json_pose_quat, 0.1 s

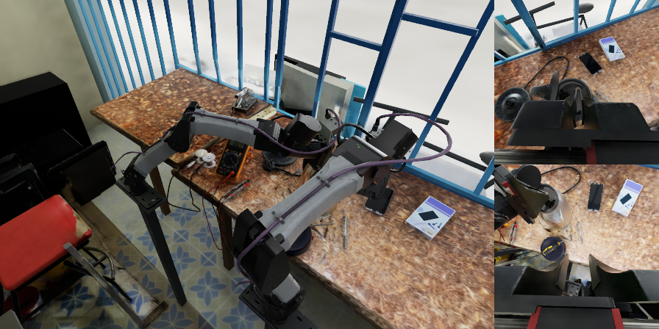R 277 -339 289, 66 18 -72, 26 -97 -1, 43. L 408 -197 208, 83 -42 -37, -44 -90 4, 6. Camera -278 -458 853, 54 48 -70, 67 -75 0
{"right": {"position": [0.277, -0.339, 0.289], "rotation": [0.052, -0.921, -0.121, -0.367], "gripper": 0.043}, "left": {"position": [0.408, -0.197, 0.208], "rotation": [0.141, 0.808, -0.176, 0.545], "gripper": 0.006}}

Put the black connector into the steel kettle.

{"right": {"position": [0.279, -0.340, 0.290], "rotation": [0.053, -0.921, -0.120, -0.366], "gripper": 0.044}, "left": {"position": [0.407, -0.192, 0.192], "rotation": [0.122, 0.813, -0.190, 0.536], "gripper": 0.000}}
